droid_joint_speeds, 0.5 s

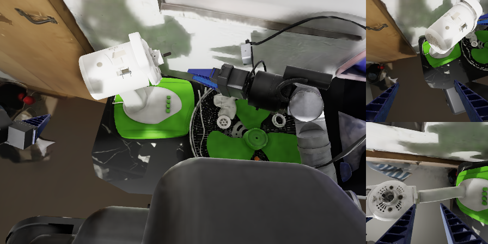R joints -23 -22 6 -106 -83 63 -62, 415 12 318, 38 89 -26, 5 -30 -95, 46. L joints 38 86 100 -136 120 96 65, 242 319 520, 53 -13 -84, -29 -96 -3, 103. Camera 131 26 930, 24 1 -97, 6 -100 0

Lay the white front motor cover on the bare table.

[-0.08, 0.16, -0.05, -0.02, -0.22, 0.01, 0.11, 0.56, 0.00, 0.00, 0.00, 0.00, 0.00, 0.00, 0.00, 0.00]
